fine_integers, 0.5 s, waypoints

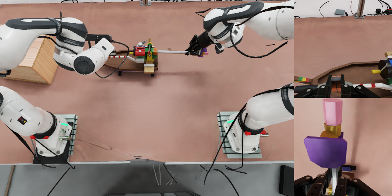R 404 -239 164, 4 53 -85, -100 3 -3, 17. L 367 214 239, 71 -4 -70, -5 -100 1, 20. Camera -225 8 1027, 37 -1 -93, -2 -100 0
40411,-23902,16352,-18689,19170,5051,1668,36711,21394,23915,28748,-614,12030,2046

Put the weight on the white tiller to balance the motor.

40418,-23894,16342,-18685,19181,5040,33,36664,21532,23356,28763,-588,12002,4
